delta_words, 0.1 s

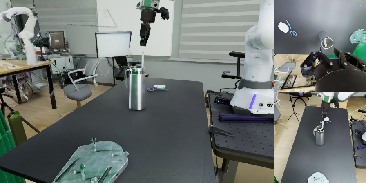R 31 43 905, -17 98 -6, -24 -10 -97, 58. Camera 391, 0 32 95, 100 0 0

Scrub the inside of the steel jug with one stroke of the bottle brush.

R down 7 tipaway 0 close 20
